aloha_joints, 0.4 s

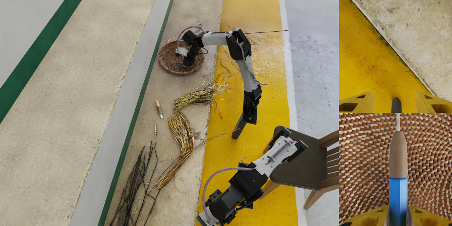R joints -31 125 94 -41 -9 -29, 432 -455 39, 35 -2 -94, 0 -100 2, 14. L joints 52 72 79 -72 1 0, 171 447 243, 25 32 -91, 79 -62 0, 35. Camera 292 605 1153, 12 -51 -85, -97 -23 0
[0.905, 1.264, 1.375, -1.263, 0.009, 0.001, 0.38, -0.533, 2.183, 1.635, -0.710, -0.154, -0.513, 0.15]

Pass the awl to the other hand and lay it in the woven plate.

[0.905, 1.264, 1.375, -1.263, 0.009, 0.001, 0.38, -0.529, 2.211, 1.606, -0.683, -0.158, -0.507, 0.00]
